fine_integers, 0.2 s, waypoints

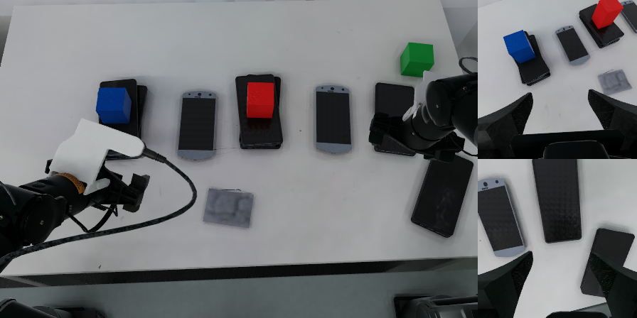R 292 -292 66, 17 -6 -98, -31 -95 0, 93. L 230 196 118, 52 -21 -83, -38 -93 0, 93. Camera -13 11 728, 40 -2 -92, -2 -100 1
29215,-29157,6638,30622,-4850,2699,9267,22992,19570,11765,28480,-5593,8775,9282

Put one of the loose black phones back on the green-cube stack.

26558,-32366,6504,30345,-5794,2742,9380,23000,19569,11770,28480,-5606,8789,9380
